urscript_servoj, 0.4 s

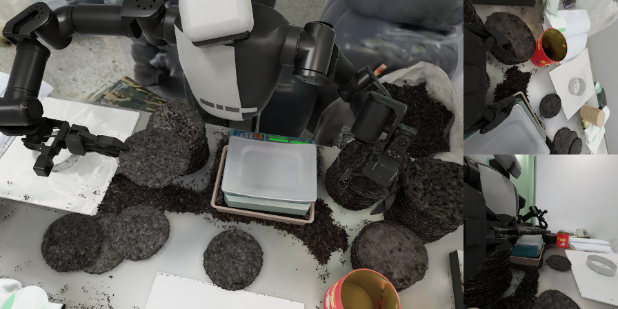R joints -80 -81 92 -92 -97 71 70, 299 -250 335, -14 97 -20, 7 -20 -98, 14. L joints 31 28 46 -146 -30 74 -94, 261 446 246, 49 -22 -84, -39 -92 1, 92. Camera 718 193 1137, -51 -14 -85, -26 97 0
servoj([-1.4035, -1.4061, 1.6007, -1.5983, -1.6981, 1.2356, 1.2149]) # right
rq_move(218) # right
servoj([0.5400, 0.4823, 0.8024, -2.5488, -0.5297, 1.2920, -1.6458]) # left
rq_move(0) # left

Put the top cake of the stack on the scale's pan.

servoj([-1.3805, -1.0359, 1.7705, -1.6977, -2.0049, 0.9504, 0.8213]) # right
rq_move(255) # right
